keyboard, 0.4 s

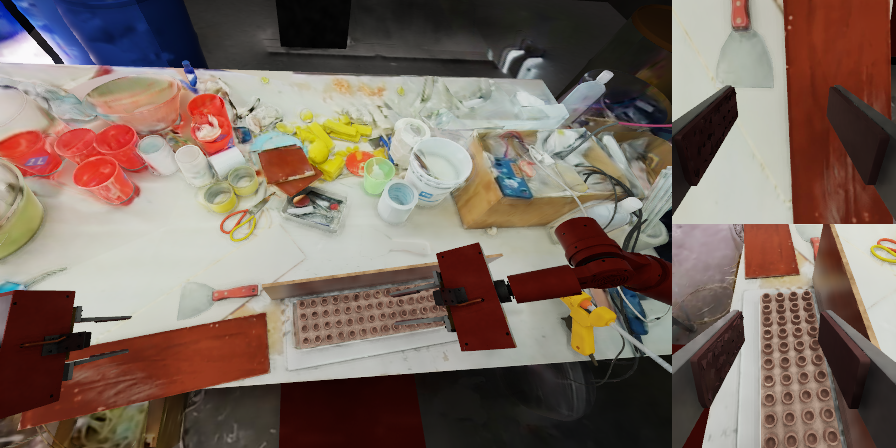R 160 510 82, -77 64 -6, -7 0 100, 45. L -383 576 35, 33 92 20, 15 16 -98, 55. Camera 739, 6 89 45, 100 -7 0

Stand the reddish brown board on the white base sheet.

R> a78 f4 s32 e1 j1 x1 L> a95 f36 s46 i8
